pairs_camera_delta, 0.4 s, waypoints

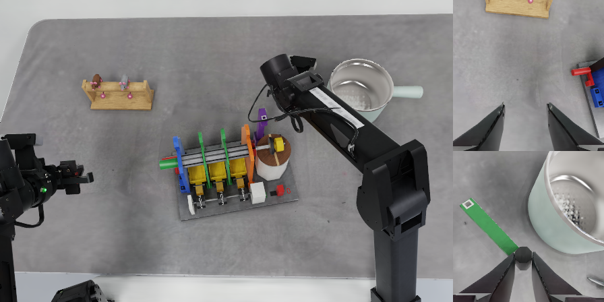R 205 -125 892, 43 -14 89, 89 26 -38, 13. L -305 38 709, 13 -21 97, 99 -6 -14, 33. Camera 866, -3 -41 -91

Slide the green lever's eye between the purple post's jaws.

R: position x=-65 y=+65 z=-141 rotation rx=+11.6 ry=-3.6 rz=-1.6 grip=-13 | L: position x=+0 y=+0 z=+0 rotation rx=+0.0 ry=-0.1 rz=+0.0 grip=+1
